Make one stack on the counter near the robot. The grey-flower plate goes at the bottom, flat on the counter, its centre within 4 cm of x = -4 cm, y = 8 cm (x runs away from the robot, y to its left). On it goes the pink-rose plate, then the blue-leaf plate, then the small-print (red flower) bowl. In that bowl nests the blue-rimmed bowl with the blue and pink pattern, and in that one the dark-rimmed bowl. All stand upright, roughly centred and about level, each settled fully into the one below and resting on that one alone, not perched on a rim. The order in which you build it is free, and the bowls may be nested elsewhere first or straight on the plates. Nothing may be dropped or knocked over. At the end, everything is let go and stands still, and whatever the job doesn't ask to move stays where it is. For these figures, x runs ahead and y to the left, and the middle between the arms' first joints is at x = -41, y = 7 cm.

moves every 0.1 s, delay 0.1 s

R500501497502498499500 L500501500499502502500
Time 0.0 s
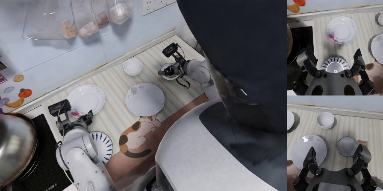C558 R528665401444556561572498569121e608663306 L427665328462558572588499548121e491658222

R500503495504496497500 L500502501499505505500
R501506491507493495490 L499505501498508508490
R501507488509491494490 L499508501496510510490
R502509485510490492485 L499509501496512512486
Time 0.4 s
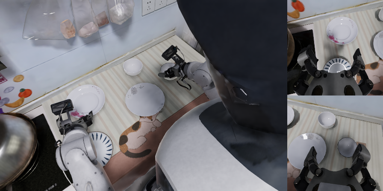C558 R527666398441553561566487574113e613661304 L427666328464556574592509538113e488658219

R502510484511489492490 L499509501496513513491
R501510483511489492486 L498510500495513513487
R502511483511489491490 L498509501495513513491
R501510482511488491486 L499509501496513513487
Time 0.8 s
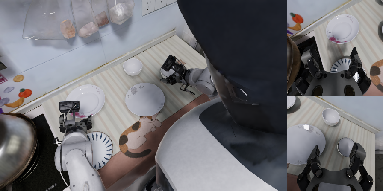C558 R528669392438550560551468580096e623658302 L426669330468553578594529519098e482655213

R502510483511488491491 L499509501496513513491
R502510483511488491486 L499510501495513513486
R501511483511488492490 L499509502496513513491
R501511482511488492486 L498508502496513514487
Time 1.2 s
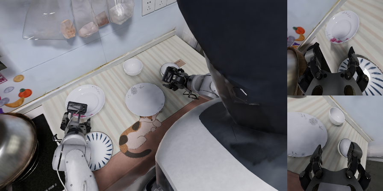C558 R528672386433547558533449579079e632653302 L426672331473552581589547500082e474651208

R502511482511489491491 L498509501496513514491
R502511483511489491487 L499509502496513513486
R501510483511488492491 L499509502495513513491
R501510483511488492486 L498508502496514513487
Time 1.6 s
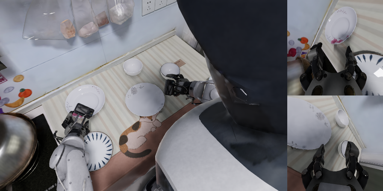C558 R528675379429545555514433573064e640648304 L426675331479552583576562481066e466647205

R502511483511489491490 L498507502496514513491
R502511483511489491486 L498508501495513514487
R501510483511488492490 L499508502496513514491
R501510483511488492486 L498508502496513513487
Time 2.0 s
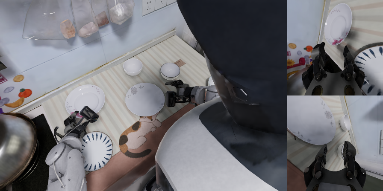C558 R528678373426544551495421562047e646642308 L426678332485552584557574464051e458641204

R502511484511489491491 L498508502496513513491
R502511483511489491486 L498507502496513514486
R501510483511488492490 L498508502496513514491
R501511483511488492488 L497509503496513513488
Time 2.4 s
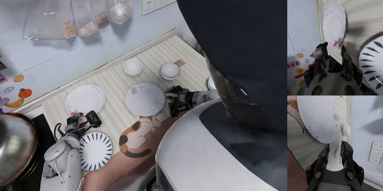C558 R528682367423545546477414545030e650637312 L425681333491554583534580451035e451636205

R502512483511489492493 L497510503496513512492
R502514483508491494493 L497510503497510510492
R502513485506493495500 L497510503498507508500
R502511489504495496500 L498509503498506506500
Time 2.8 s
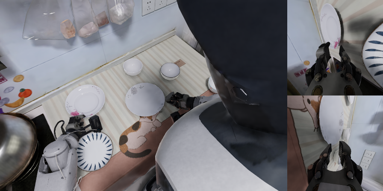C558 R528686361422546542464412530021e652634316 L425685335495557582514582444026e447633207

R501508492503497498500 L498507502499504504500
R501507494502498498500 L498504501499503503500
R500506494502498498500 L499505501499502503500
R500505495502498499500 L498505501499502503500
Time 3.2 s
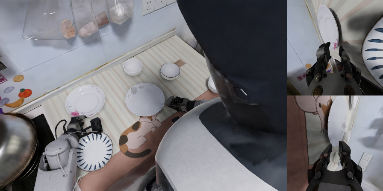C558 R528689358422547541460412525021e652634316 L424688335496558582507582443025e445633209

R501506495502498499500 L498505502499502502500
R501506495502498498500 L499505502500502502500
R501505496 L500503502500502502500
R500503499 L501503501
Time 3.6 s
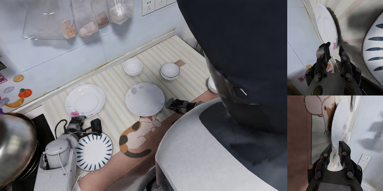C558 R529690356421547540459412522021e652634316 L424690335496558581503581442025e445633210

R500501500
hold
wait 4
R497505502
R495510503
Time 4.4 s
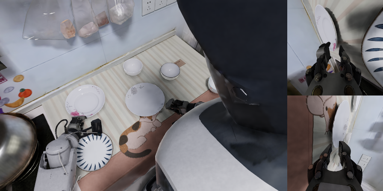C558 R528691356421547540458412522021e651635316 L424690336497558581503581442025e445633210

R492513505
R489513506
R487511507
R487509507
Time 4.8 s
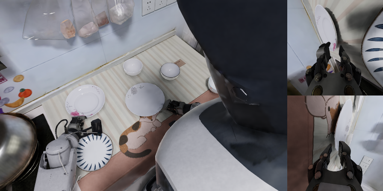C558 R524696358422547540458412522021e647639316 L424690336497558581503581442025e445633210

R489506507
R490505506
R494503504500500500480
R498502501500499500480
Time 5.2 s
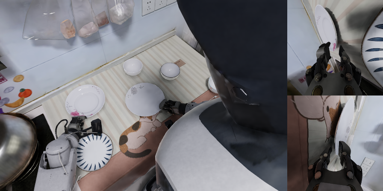C558 R521698360422547540458412522010e644643316 L424690336497558581503581442025e445633210

R500501500500499500490
hold
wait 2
R500495499
R500490498501500501497
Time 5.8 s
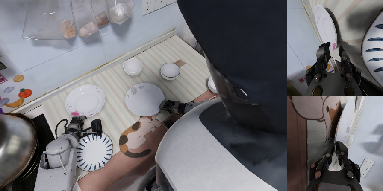C558 R521698360421548539458412522004e644643316 L424690336497558581503581442025e445633210

R499480497
R497473498
R496469499502500503497
R497471498502500503497
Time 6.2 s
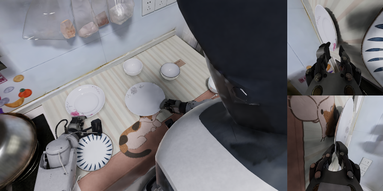C558 R520691358421547540459411521004e645641317 L424690336497558581503581442025e445633210

R498482499
R498490500
R499496502
R499496502
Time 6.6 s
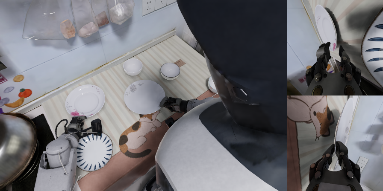C558 R520687358421546540459411521004e646640317 L424690336497558581503581442025e445633210

R499496502
R499496502
R499496501
R499497500
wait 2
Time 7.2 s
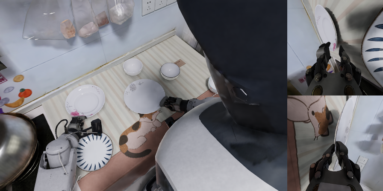C558 R520686358420545540460411520004e646640317 L424690336497558581503581442025e445633210

hold
R498501495500497501497
R495502491500494501497
R493506484500490500497
R490506480500487500497
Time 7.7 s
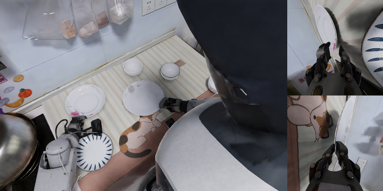C558 R518687354417544534460410517004e646640319 L424690336497558581503581442025e445633210

R488508475500485500497
R488508475501484500497
R493505484501490499497
R495509490501493499497
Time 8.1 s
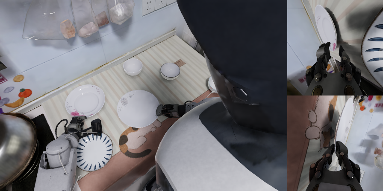C558 R514689345412544516457410508004e645640323 L424690336497558581503581442025e445633210

R494512489500492500497
R494514488499493500497
R495510492500495500497
R497509495500497500497
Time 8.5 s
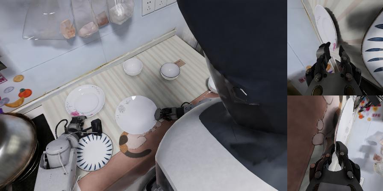C558 R512693341411544509456410504004e643641324 L424690336497558581503581442025e445633210

R498509498
R499509499
R499508499e497500506
R499507499e497499507
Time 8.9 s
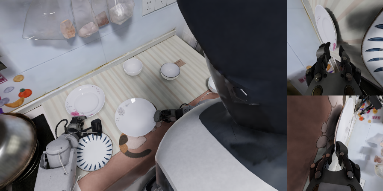C558 R511696340410543508457410504004e642642324 L424690336497558581503581442025e445633210

R500508499
R500506499500499500497
R500503499
hold
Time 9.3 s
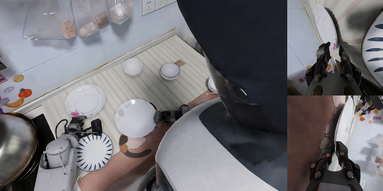C558 R511698340410543507457410503004e642642326 L424690336497558581503581442025e445633210

hold
hold
R499500500499500500514 L499504504
R499500500499500500511 L498508507
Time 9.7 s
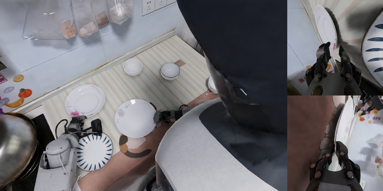C558 R511698340410543507457410503006e642642326 L423690336496559581503581441025e445634211

R499500500500500500512 L497511511
R500500500500500499505 L497512513
R508497499 L498510513
R516494499 L499509513
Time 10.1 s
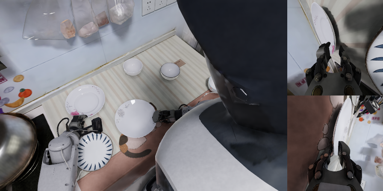C558 R511696340410543507458410503018e643640326 L422695341497559581503581441025e446636216

R522491501498502499500 L499507512
R524488504497503499500 L500506510
R513485514493507500500e511482508 L500503506500500500475
R502485523489512501500e503493505 L500501502500500500475
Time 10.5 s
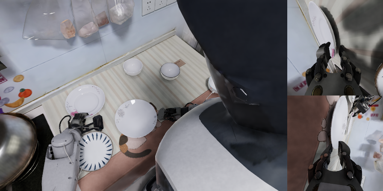C558 R518691343410542510459410511018e647635328 L422698344497559581503581441014e446638220

R494486528488513501500 L500499501500500500487
R493488528487513501500 L500500500500500500494
R492491529487514502500 L500500500500500500494
R492494528487515503500 L500500500501500500494
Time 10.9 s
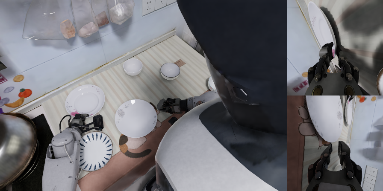C558 R516685354412543519466413536018e646636328 L422698344497559581503581441008e446638220

R492496529487515502500
R493497529487514502500
R492496529487514502500 L501494500
R492497529487514502500 L501489499
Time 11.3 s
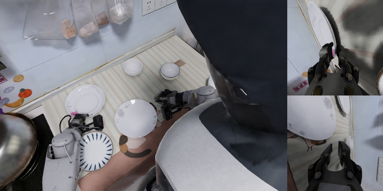C558 R513684365416545529478421558018e641643325 L423697344497559581503581441008e446638220

R491496529487514503500 L502479500
R492496529486515502500 L500471501
R492496529486514502500 L501468502
R491495528487514503500 L501471501
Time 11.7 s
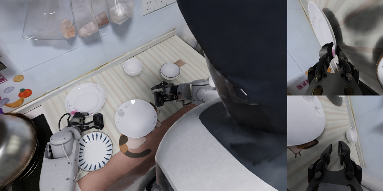C558 R510682377421549537494434575018e632650322 L424690343497559580503580441008e445636218

R492496529487514503500 L500481501
R490496527487514503500 L499490502
R491495529487514502505 L498495501
R490495528486514503505 L498495501
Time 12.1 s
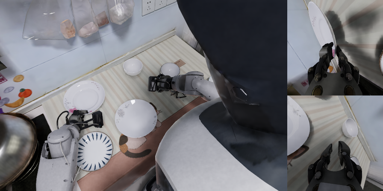C558 R507681390429555543515452586021e619657322 L425686343497559581503581441008e444635216

R490494529487514503500 L498495502
R490495528487514503500 L498495502
R490495528487514503500 L499496502
R490495528486514503500 L499497501
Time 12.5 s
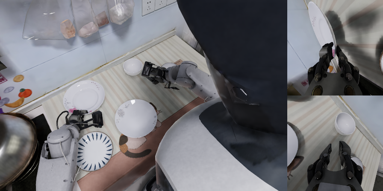C558 R504680402437562546535469589023e604660325 L424686344497558581503581442008e444635216

R490495528486514503500 L499498501
R490494528487514503500
R489494527487513503500
R489494527487513503500
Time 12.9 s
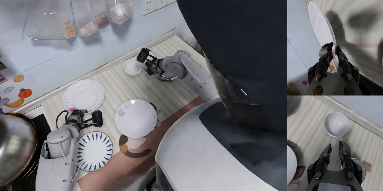C558 R501678411443568546552486584023e592658330 L424685344497558581503581442008e444635216

R490494528487514503500
R490495528486514503500
R489498527487513503500
R490499524488512503500
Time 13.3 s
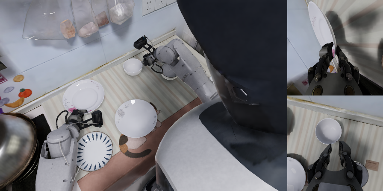C558 R498677423450574544568503573023e579654337 L424685344497558581503581442008e444635216

R494501514492507501500
R495503511494505501500
R496507511494505501500
R496507511494505501500
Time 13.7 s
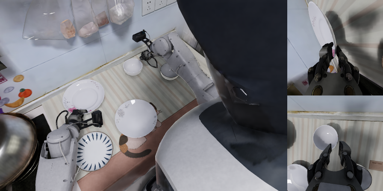C558 R496679429453578541576512564023e572649342 L424685344497558581503581442008e444635216

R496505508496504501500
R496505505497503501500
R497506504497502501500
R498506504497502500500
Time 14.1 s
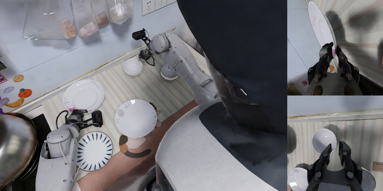C558 R495680431454579540579515560023e569646344 L424685344497558581503581442008e444635216

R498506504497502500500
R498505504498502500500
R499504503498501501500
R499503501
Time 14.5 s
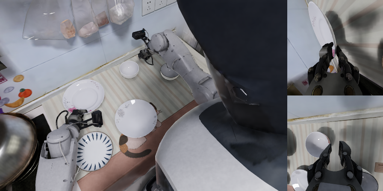C558 R495682433455580539580517557023e568644345 L424685344497558581503581442008e444635216

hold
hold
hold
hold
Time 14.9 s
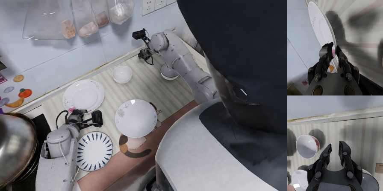C558 R495682433455580539580518557023e568644345 L424685344497558581503581442008e444635216

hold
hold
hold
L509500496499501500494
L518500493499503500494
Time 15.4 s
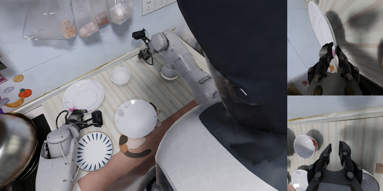C558 R495682433455580538580518557023e568644345 L425685344497558581503581442008e444635215

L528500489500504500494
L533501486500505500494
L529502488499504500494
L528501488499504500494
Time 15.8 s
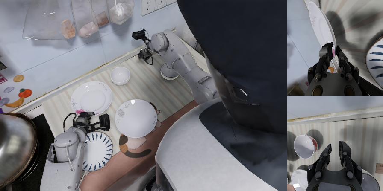C558 R495682433455580538580518557023e568644345 L437685339502558581499581442008e446634210

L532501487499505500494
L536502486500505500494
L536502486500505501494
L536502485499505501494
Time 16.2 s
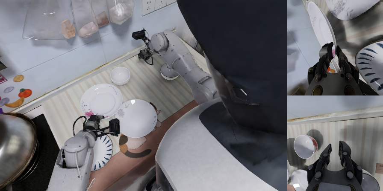C558 R495682433455580538580518557023e568644345 L449685335506558581496581442008e446632206

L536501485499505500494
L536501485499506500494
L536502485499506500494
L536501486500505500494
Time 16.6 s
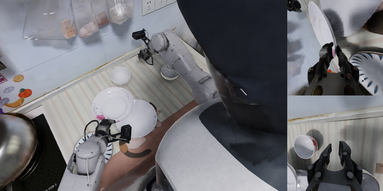C558 R495682433455580538580518557023e568644345 L465684329513559580491581442008e448631202

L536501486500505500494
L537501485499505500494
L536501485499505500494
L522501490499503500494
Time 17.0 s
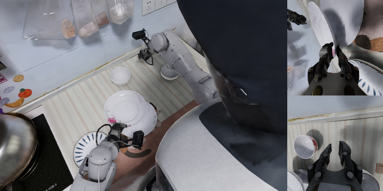C558 R495682433455580538580518557023e568644345 L478684324518559579487581442008e449631199

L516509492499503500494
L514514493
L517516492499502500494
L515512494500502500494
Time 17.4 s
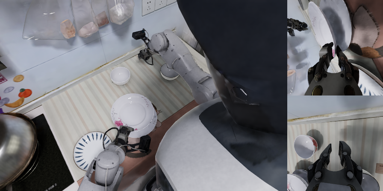C558 R495682433455580538580518557023e568644345 L483688322519560578485580442008e450631199

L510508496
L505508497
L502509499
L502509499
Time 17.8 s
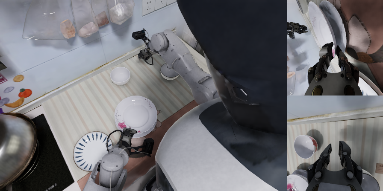C558 R495682433455580538580518557023e568644345 L484692321520559578485580443008e451633199

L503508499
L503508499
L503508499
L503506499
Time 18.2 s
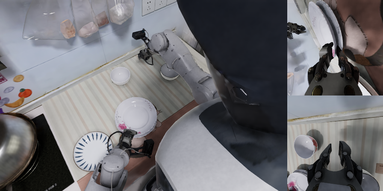C558 R495682433455580538580518557023e568644345 L485694321520560578485580442008e452633199

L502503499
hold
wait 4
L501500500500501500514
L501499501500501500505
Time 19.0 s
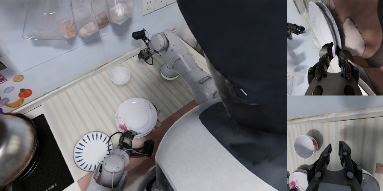C558 R495682433455580538580518557023e568644345 L485695321521559578484581443012e452634199

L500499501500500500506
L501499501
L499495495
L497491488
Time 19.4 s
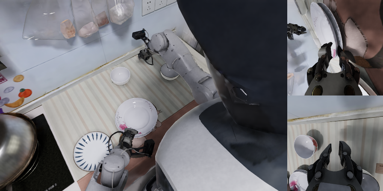C558 R495682433455580538580518557023e568644345 L486693322521558578485581444015e451632198

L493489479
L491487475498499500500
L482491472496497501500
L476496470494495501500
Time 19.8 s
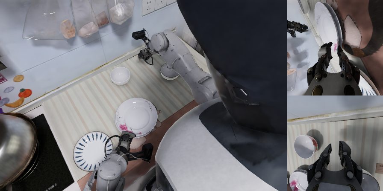C558 R495682433455580538580518557023e568644345 L482687313520559578486581443015e448623193

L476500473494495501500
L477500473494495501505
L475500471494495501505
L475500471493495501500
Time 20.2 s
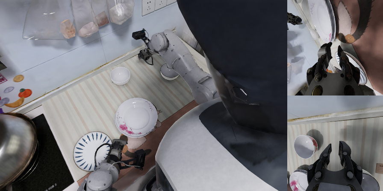C558 R495682433455580538580518557023e568644345 L472686303513564576491577437019e442607190

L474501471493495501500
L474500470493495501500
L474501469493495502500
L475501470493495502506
